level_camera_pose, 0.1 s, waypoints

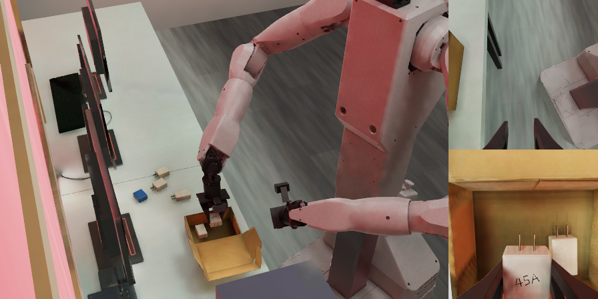R -32 1478 1365, 7 96 -29, -97 0 -26, 40. L 184 1416 1316, -16 75 64, 97 -1 25, 23. Base. Head -44 60. Camera 1548, 0 65 76, 100 0 0
R492870591507596471403500474040 L546854579484575564597499525023 B500500500 E500500

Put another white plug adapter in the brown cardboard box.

R492877591507596472403500475034 L546854579484575564597499525024 B499499500 E502500
